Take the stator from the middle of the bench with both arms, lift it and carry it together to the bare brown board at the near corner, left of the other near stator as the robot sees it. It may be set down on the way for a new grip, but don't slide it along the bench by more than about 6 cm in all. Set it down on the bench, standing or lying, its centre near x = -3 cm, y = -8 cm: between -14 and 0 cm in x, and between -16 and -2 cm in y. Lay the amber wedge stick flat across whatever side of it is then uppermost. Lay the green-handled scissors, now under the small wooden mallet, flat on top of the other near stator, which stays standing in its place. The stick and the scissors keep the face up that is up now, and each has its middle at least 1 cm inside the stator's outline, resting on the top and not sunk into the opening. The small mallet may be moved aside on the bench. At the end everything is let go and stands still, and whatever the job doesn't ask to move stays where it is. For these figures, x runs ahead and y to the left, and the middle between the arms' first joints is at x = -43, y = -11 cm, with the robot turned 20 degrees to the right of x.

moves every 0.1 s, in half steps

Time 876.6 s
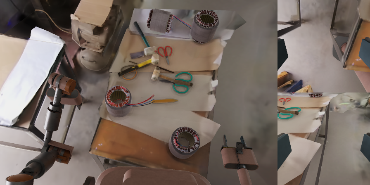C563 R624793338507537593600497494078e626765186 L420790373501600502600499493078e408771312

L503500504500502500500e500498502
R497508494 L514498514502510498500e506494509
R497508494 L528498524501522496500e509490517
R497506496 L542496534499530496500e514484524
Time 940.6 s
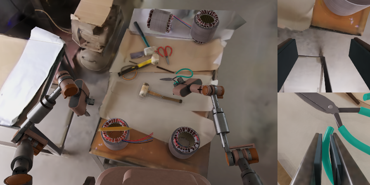C563 R562819424466578552583499556008e609767306 L444784367519598494494495400056e382754322

hold
hold
hold
R503468469500490500493
R506440436500480500493
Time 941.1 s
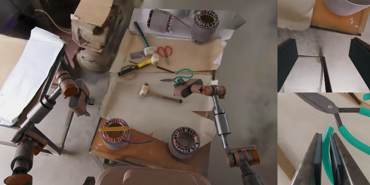C563 R562815420463579550580499560008e611768304 L444784367519598494494495400056e382754322

R509426421502478502493
R511430417500478502493
R510436413500478500493
R510438411502478500493
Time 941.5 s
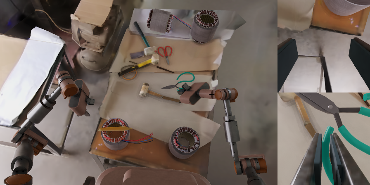C563 R564802402455578543569499572008e620773297 L444784367519598494494495400056e382754322

R509448421502480500493
R509460432500482500493
R508466438500484500493
R508468436500486500493
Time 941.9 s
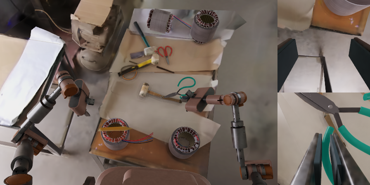C563 R565794388450578537559499581008e626775292 L444784367519598494494495400056e382754322

R507470434500486500493
R505472434502484500493
R507474434502484500493
R507476432500484500493
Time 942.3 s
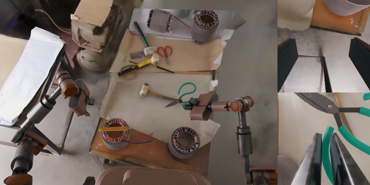C563 R566788374447578532550499587008e630776287 L444784367519598494494495400056e382754322

R507478432500484500493
R507482430500486500493
R509486430500486500493
R508486428500484500493
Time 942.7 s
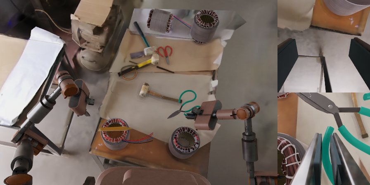C563 R568785359443578526540499592008e635778282 L444784367519598494494495400056e382754322

R508490428500484500493
R508494428500484500493
R508496428500484500493
R506500428500486500493
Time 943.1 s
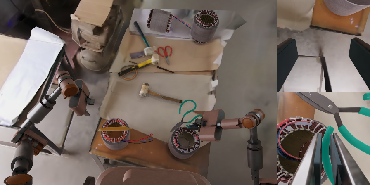C563 R569783344441578519529499596008e639779275 L444784367519598494494495400056e382754322

R506506428500486500493
R507508430500484500493
R505506457500490500493
R504510465500494500493
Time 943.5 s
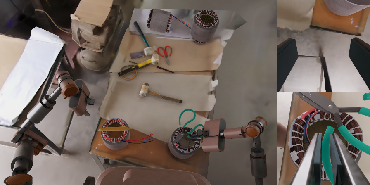C563 R570785333440579514521499598008e642780267 L444784367519598494494495400056e382754322

R504514463500492500493
R504516463500492500493
R503512471500494500493
R503508479
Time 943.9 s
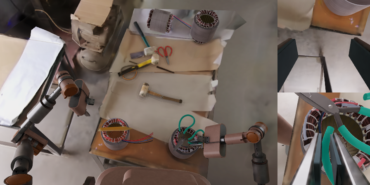C563 R571788326439579511516499599008e644780262 L444784367519598494494495400056e382754322

R502510486
R500512490
R501512492
R501510492
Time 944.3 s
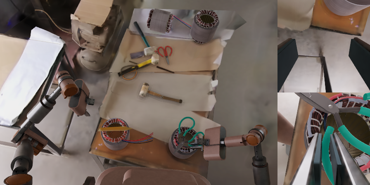C563 R571790324439579511516499599008e645781258 L444784367519598494494495400056e382754322

R501512492
R501512492
R501508494
R500504498
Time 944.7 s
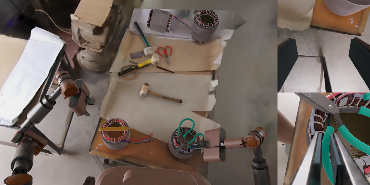C563 R571791323439579511515498599008e645781256 L444784367519598494494495400056e382754322

hold
hold
hold
R500500500500500500519
R500500500500500500519
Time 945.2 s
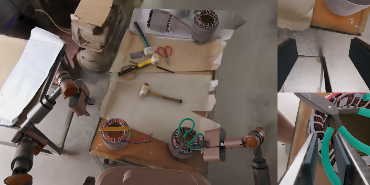C563 R571791323439579511515498599022e646781256 L444784367519598494494495400056e382754322

R500500500500500500509
hold
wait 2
R500474500
R500450500
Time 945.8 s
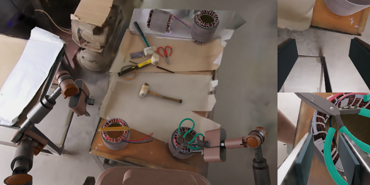C563 R571789323439579510516499599027e646780258 L444784367519598494494495400056e382754322

R512420500
R524404498
R521424503
R513454504
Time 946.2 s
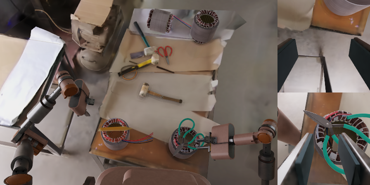C563 R574773322439578511516499599027e646778269 L444784367519598494494495400056e382754322

R506480501
R502492500
hold
hold
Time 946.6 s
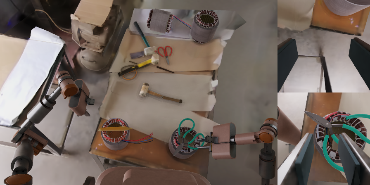C563 R575772322439578511515499599027e646777271 L444784367519598494494495400056e382754322

hold
hold
hold
hold
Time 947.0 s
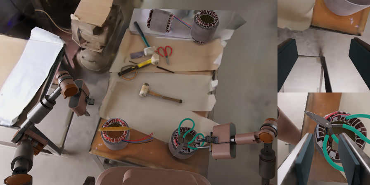C563 R575772322439578511515498599027e646777271 L444784367519598494494495400056e382754322

hold
hold
hold
hold
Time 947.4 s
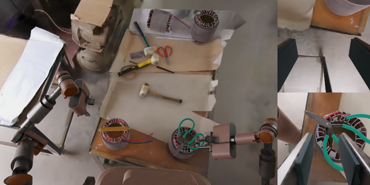C563 R575772322439578511515498599027e646777271 L444784367519598494494495400056e382754322

hold
hold
hold
hold
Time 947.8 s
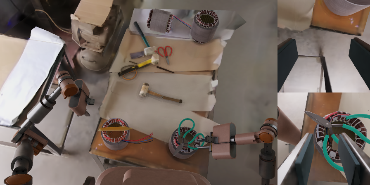C563 R575772322439578511515498599027e646777271 L444784367519598494494495400056e382754322

done
